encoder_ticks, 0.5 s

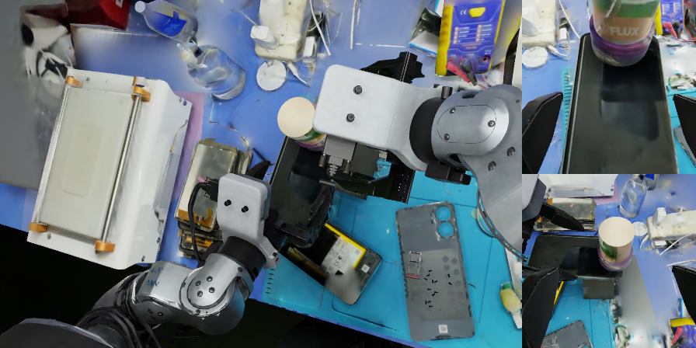R joints -67 -72 29 -18 62 44 49, 279 -53 241, 17 79 -59, 98 -20 1, 80. L joints -28 38 -39 -52 -80 42 78, 241 39 130, 81 -24 -54, -27 -96 2, 81. Camera 170 -197 718, 12 43 -90, 10 -90 -42
1281,1225,2381,1842,2749,2553,2610,80,1724,2483,1604,1456,1142,2526,2933,81

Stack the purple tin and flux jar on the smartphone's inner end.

1281,1225,2381,1842,2749,2553,2610,82,1802,2652,1799,1415,1037,2493,2833,82
